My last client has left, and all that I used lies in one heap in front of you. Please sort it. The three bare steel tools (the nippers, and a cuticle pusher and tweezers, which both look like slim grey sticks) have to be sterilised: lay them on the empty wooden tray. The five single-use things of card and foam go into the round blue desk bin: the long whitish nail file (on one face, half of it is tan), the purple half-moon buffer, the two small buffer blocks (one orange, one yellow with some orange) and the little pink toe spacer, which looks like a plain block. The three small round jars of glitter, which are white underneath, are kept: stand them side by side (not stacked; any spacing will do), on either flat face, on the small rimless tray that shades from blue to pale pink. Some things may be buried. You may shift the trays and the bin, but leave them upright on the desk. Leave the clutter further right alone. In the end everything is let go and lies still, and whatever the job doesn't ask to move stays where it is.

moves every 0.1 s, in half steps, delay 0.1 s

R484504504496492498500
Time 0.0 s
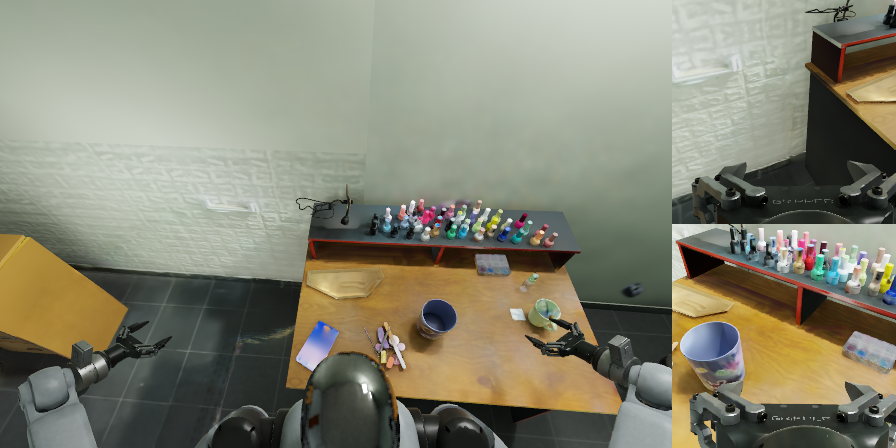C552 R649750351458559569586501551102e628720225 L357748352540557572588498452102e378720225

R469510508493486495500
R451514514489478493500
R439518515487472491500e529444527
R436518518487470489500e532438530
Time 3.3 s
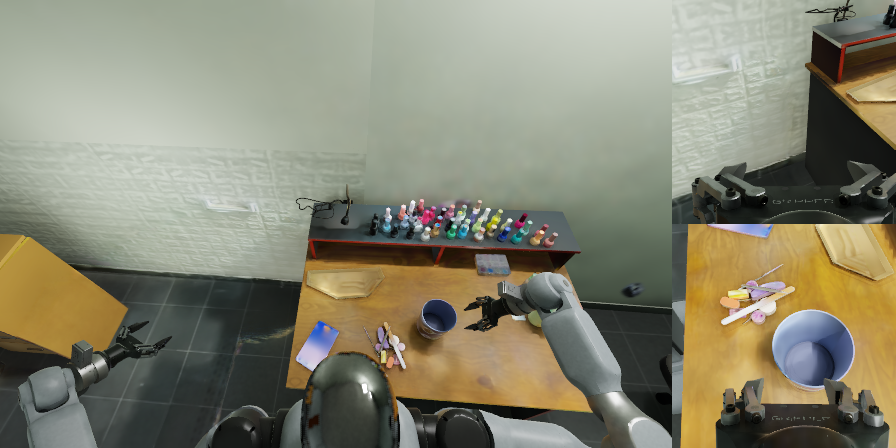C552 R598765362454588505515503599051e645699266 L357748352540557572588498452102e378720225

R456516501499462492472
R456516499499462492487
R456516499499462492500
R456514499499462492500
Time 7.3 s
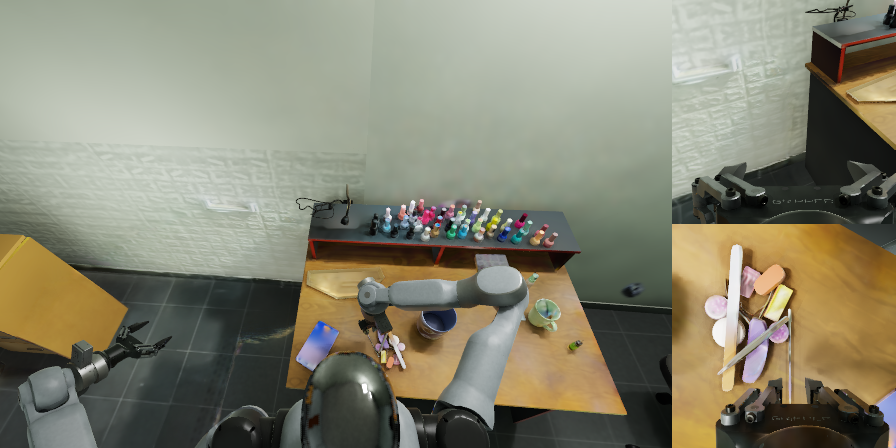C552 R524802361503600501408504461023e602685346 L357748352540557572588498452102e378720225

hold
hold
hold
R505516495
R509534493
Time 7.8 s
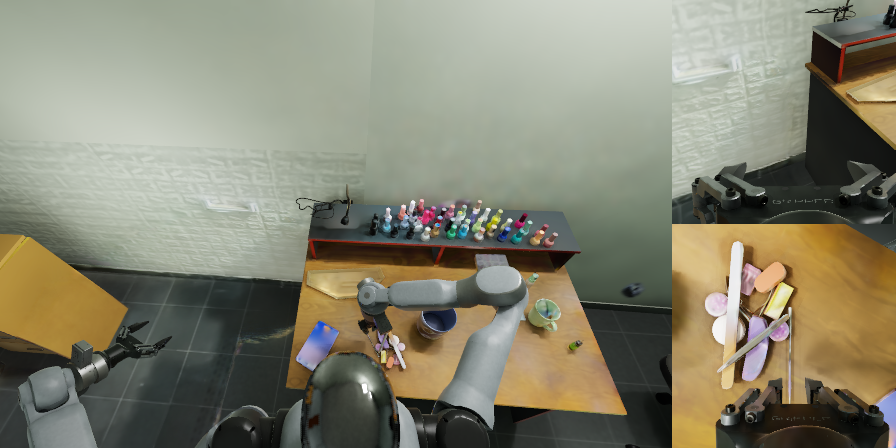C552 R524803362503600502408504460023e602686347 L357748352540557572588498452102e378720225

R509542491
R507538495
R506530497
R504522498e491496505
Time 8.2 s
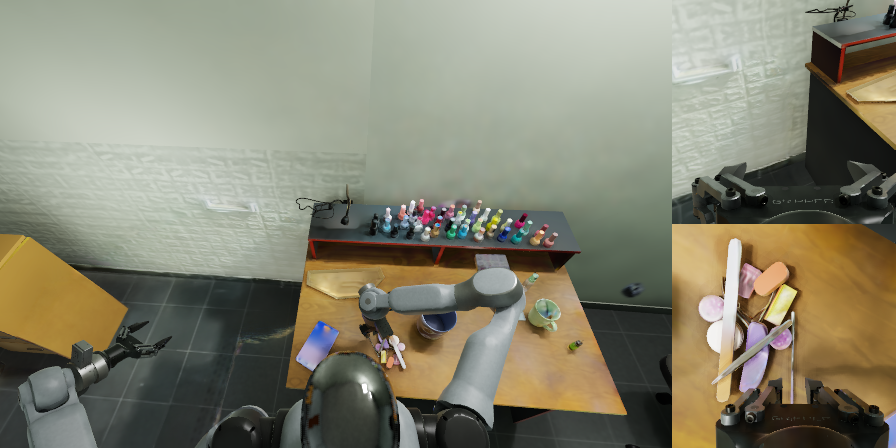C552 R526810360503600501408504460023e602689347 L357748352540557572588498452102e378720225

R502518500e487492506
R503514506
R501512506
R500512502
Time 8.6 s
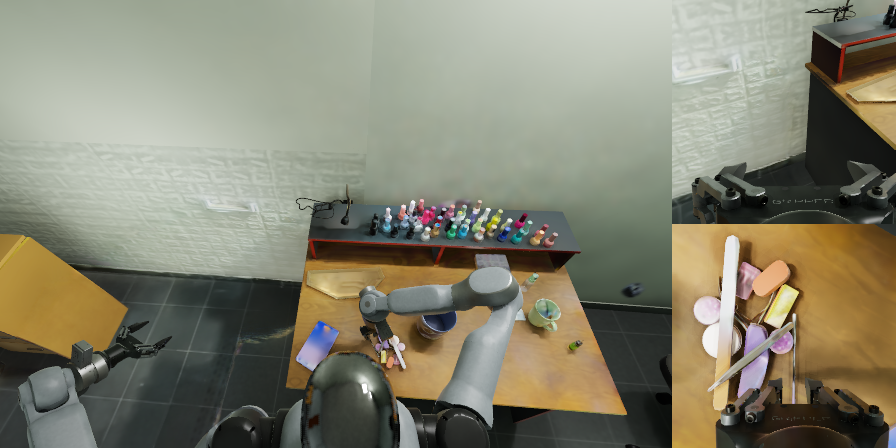C552 R526814360503600501408503461023e600690348 L357748352540557572588498452102e378720225

R500512500
R500512500e489492505
R500512500e487488506
R503504506
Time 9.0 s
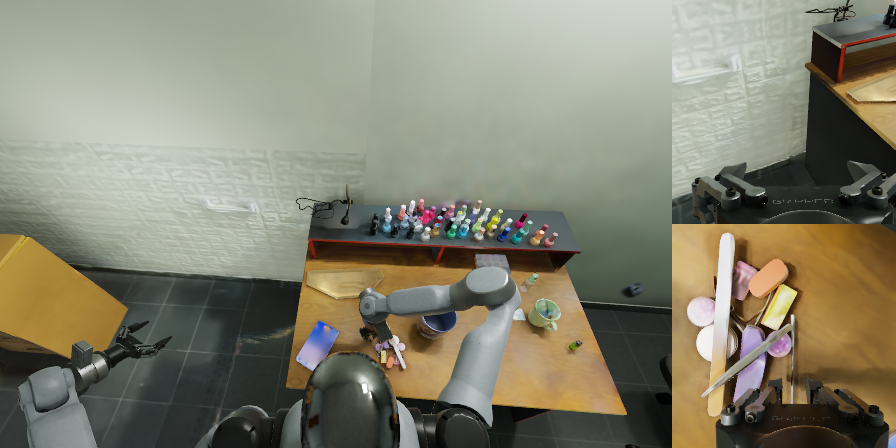C552 R526816359503600501408503461023e599690349 L357748352540557572588498452102e378720225

R503500506
R500498504
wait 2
R500502502
R500506502
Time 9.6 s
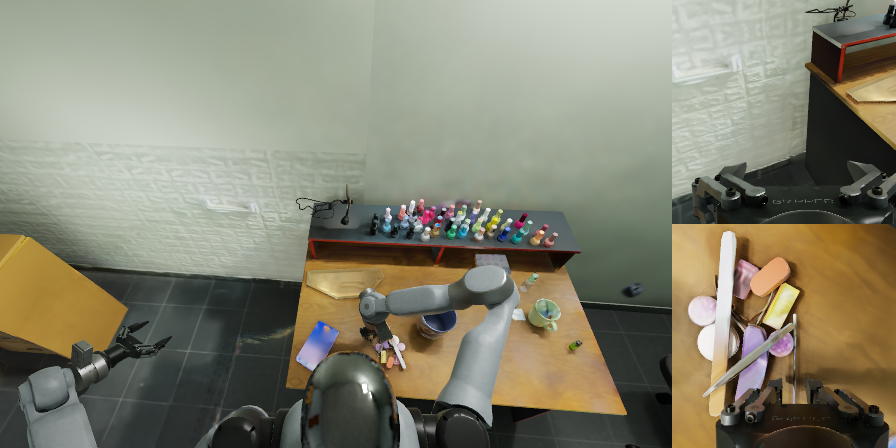C552 R526817360503600501408503461023e598689349 L357748352540557572588498452102e378720225

R500508500
R500510498
R500508498
R500508498e489492505
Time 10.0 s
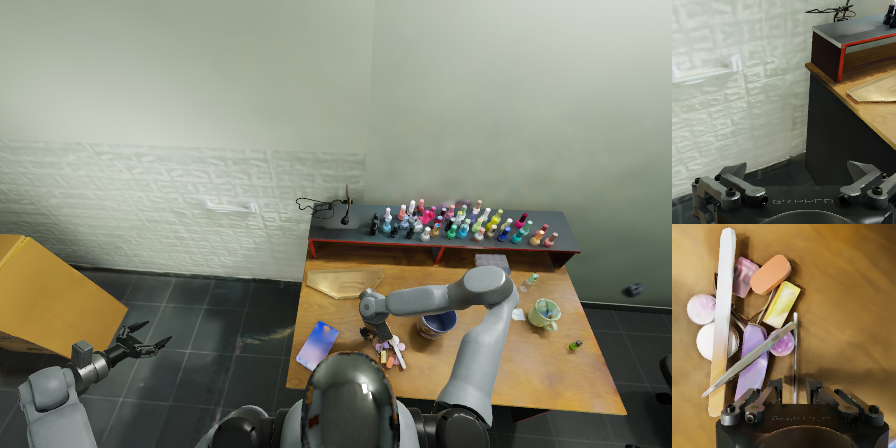C552 R526818360503600501408504461023e598690349 L357748352540557572588498452102e378720225

R500510500e487492506
R500500500
hold
R500498500
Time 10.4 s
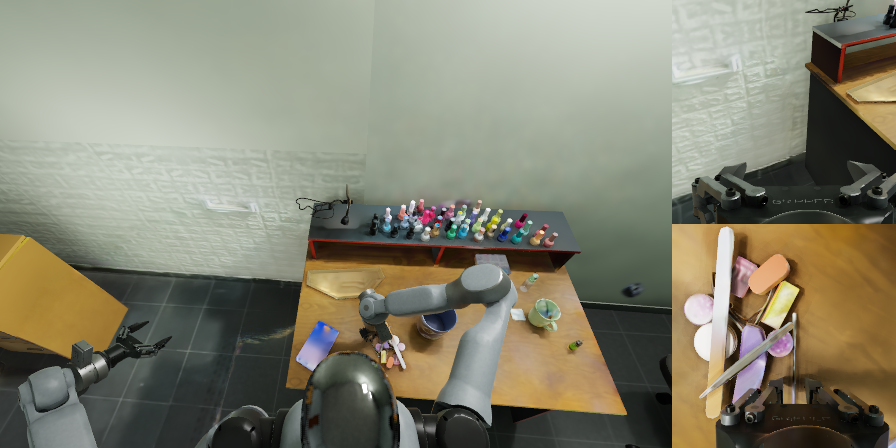C552 R526818360503600501408503461022e597689350 L357748352540557572588498452102e378720225

hold
R500500500
R500502500
R500502500500498500478
R500502500500500500478
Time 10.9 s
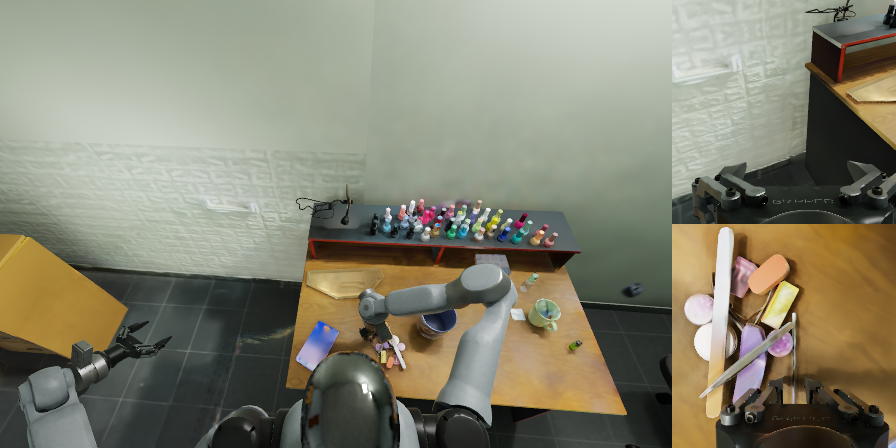C552 R526818360503600501408504460014e597688350 L357748352540557572588498452102e378720225

R502502498500500500487
R502502498500500500495
R502502500500500500495
R500502500500500500495
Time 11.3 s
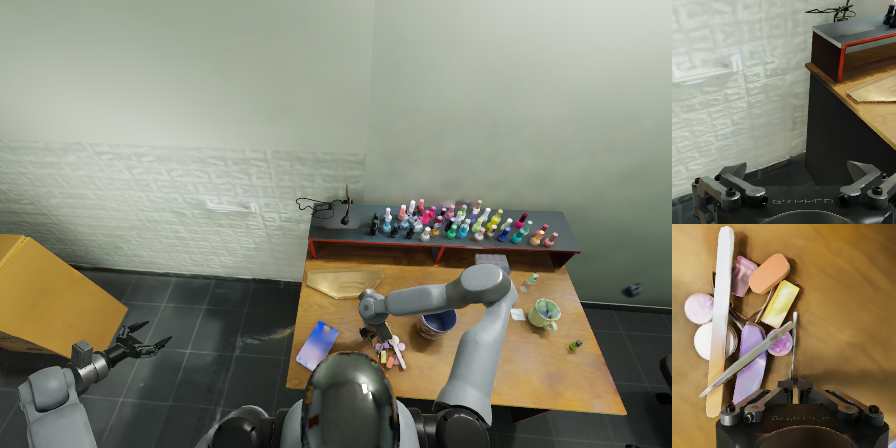C552 R526818360503600501408503461006e596688350 L357748352540557572588498452102e378720225

R492488501
R482476502
R480450504
R486432504
R491434507
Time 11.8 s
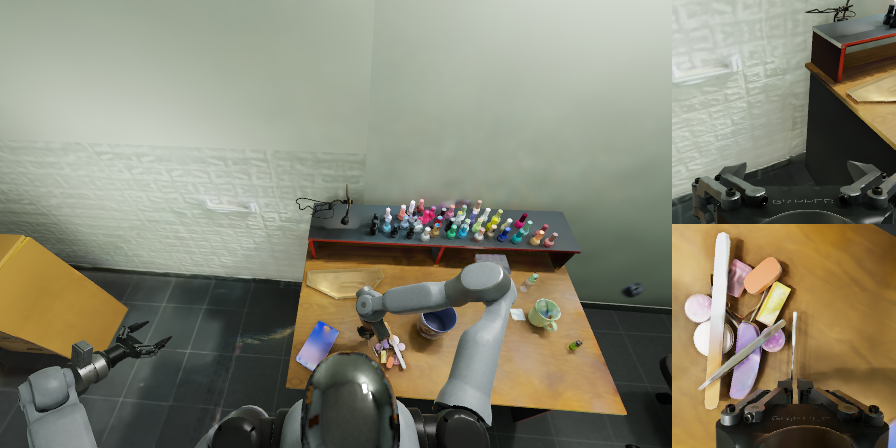C552 R523810360504600501408504461006e596684350 L357748352540557572588498452102e378720225

R495442507
R498466504
R498486504
hold
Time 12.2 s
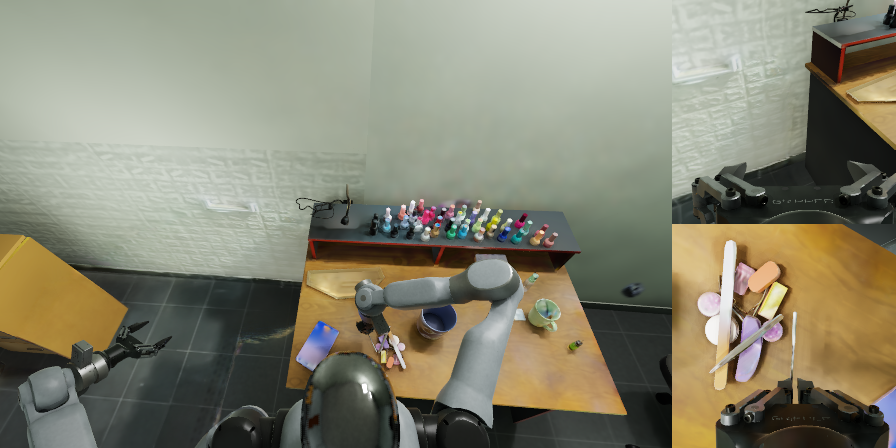C552 R522803361503600501408504461006e597679348 L357748352540557572588498452102e378720225

hold
R494498515500510502495
R487498530498520504495
R478500553499530506495
R473502564499536506495
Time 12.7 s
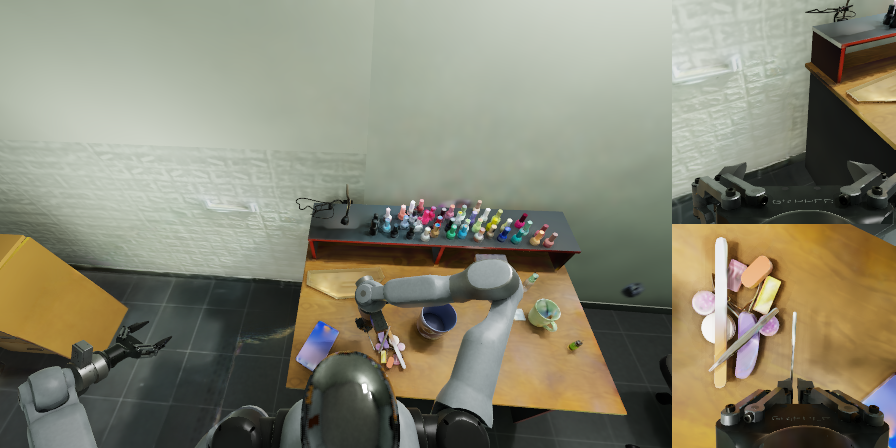C552 R520803365501600499404501473006e596680349 L357748352540557572588498452102e378720225

R472500570501540506495
R472500568501540508495
R471502566501538508495
R474502568501538508495
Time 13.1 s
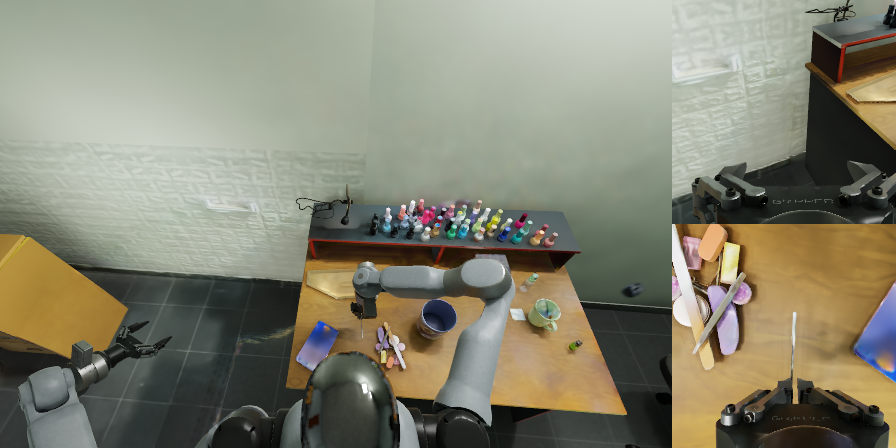C552 R514803378495600500400495501006e593683351 L357748352540557572588498452102e378720225

R472502568501540508495
R472500568503540508495
R471502566503538506495
R471500564503538506495
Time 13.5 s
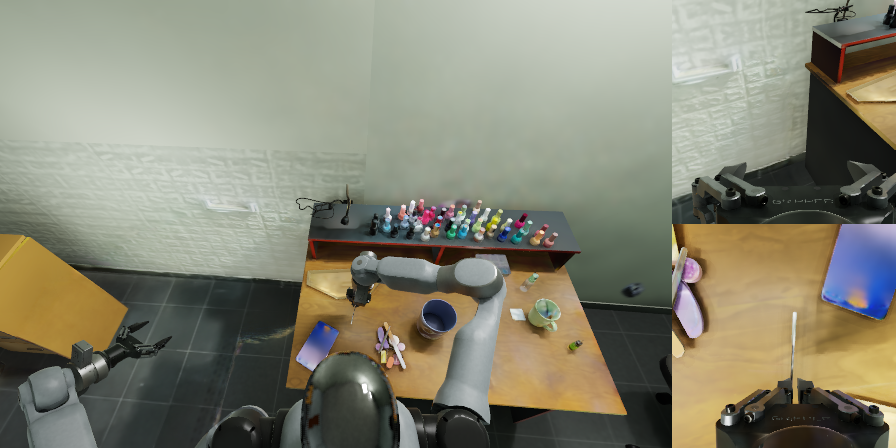C552 R509803392491600503405490529006e590687353 L357748352540557572588498452102e378720225

R471502566503540508495
R471500566503540508495
R471502566505538507495
R469500564505538507495
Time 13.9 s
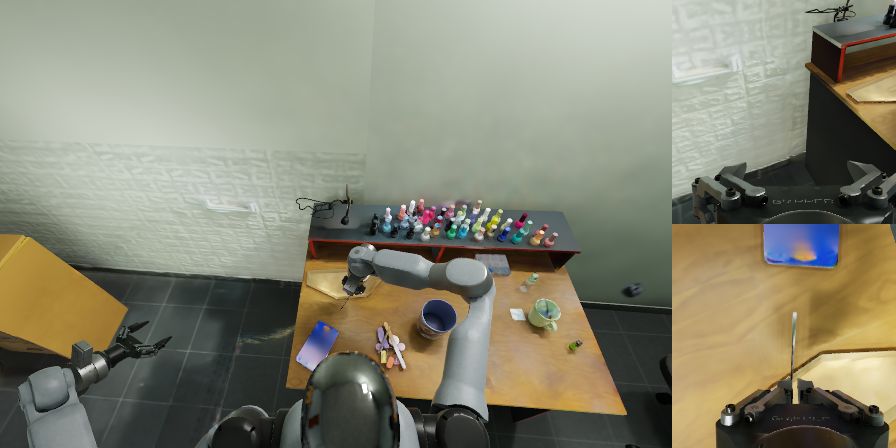C552 R503803405487599508417485554006e585691355 L357748352540557572588498452102e378720225

R471502564505540505495
R469500566507540505495
R467502564507538505495
R471504562507538505495
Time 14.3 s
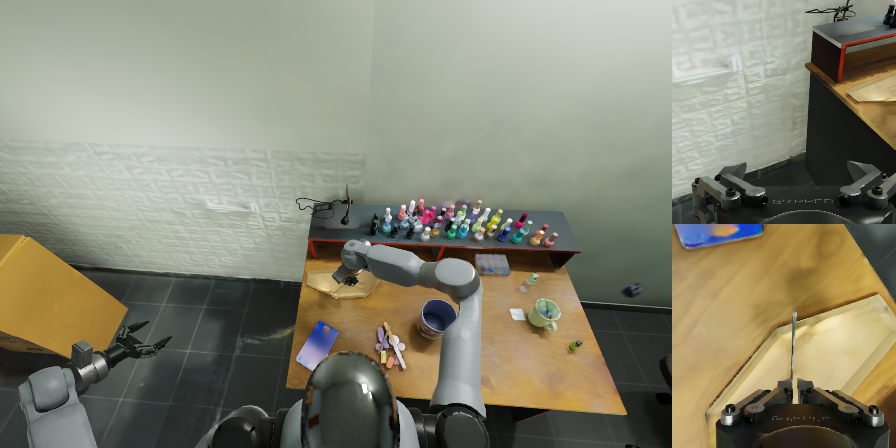C552 R498804418487598516437480575006e579696357 L357748352540557572588498452102e378720225

R480502539504522504495
R487518524502512502495
R490530521502512502495
R488536518500512502495
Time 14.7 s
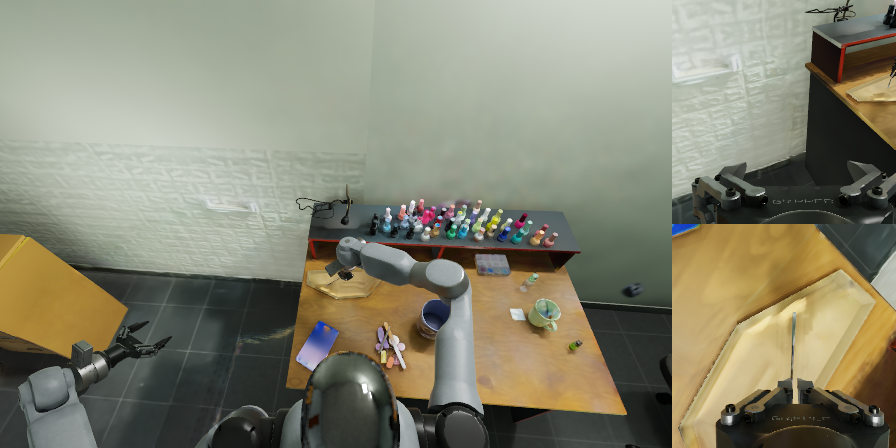C552 R495807425488597520448477582006e574699358 L357748352540557572588498452102e378720225

R493522511500508502495
R495516507
R496518502e488498501
R496520500e486498502
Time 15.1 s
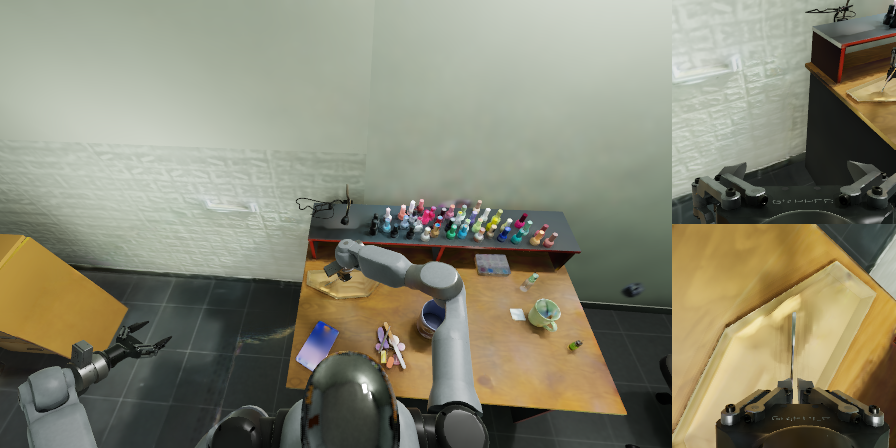C552 R494811426487597520451476584006e572703359 L357748352540557572588498452102e378720225

R500514504
R498510504
R498514500
R498514500
